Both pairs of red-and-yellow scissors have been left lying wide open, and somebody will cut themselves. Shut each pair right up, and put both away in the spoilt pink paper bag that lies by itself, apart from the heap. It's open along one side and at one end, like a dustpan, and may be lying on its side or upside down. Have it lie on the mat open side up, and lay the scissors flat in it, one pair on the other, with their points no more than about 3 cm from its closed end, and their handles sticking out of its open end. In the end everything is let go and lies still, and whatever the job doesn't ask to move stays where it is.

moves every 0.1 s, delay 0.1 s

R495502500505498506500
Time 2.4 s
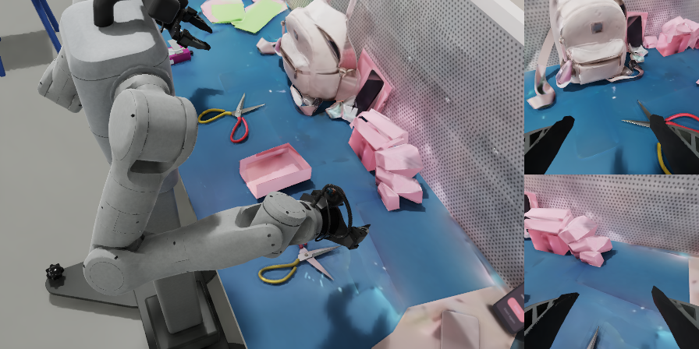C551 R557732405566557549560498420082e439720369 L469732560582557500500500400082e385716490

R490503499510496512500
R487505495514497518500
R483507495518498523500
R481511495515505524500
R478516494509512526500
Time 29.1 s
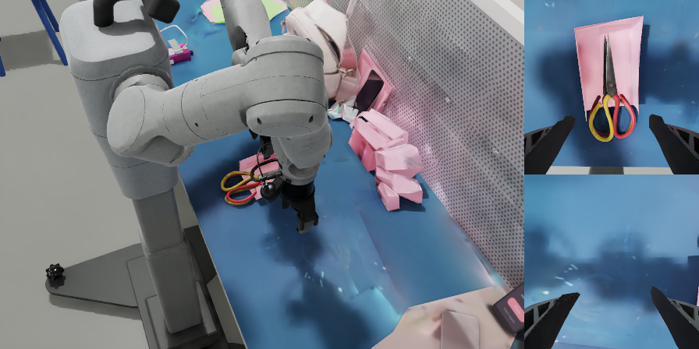C551 R524747411500600500461500592081e513614370 L505744464500600500541500409081e479653534

hold
hold
hold
hold
hold
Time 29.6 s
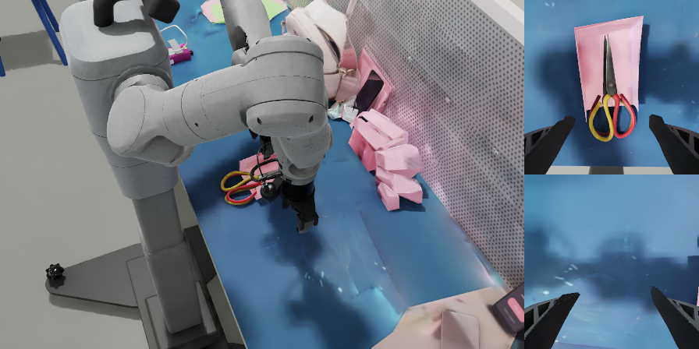C551 R524747411500600500461500592081e513614370 L504744464500600500541500409081e479653534

hold
hold
hold
hold
hold
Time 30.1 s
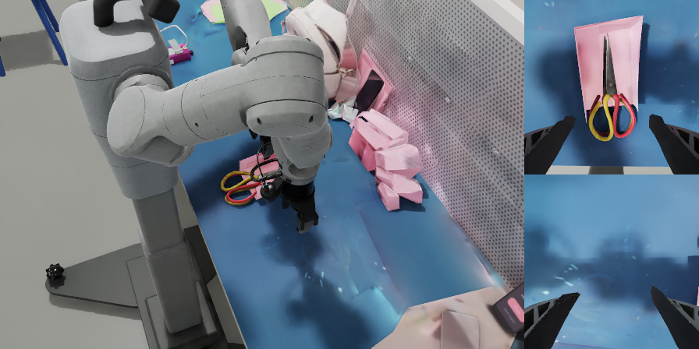C551 R524747411500600500461500592081e513614370 L504744464500600500541500409081e479653534

done
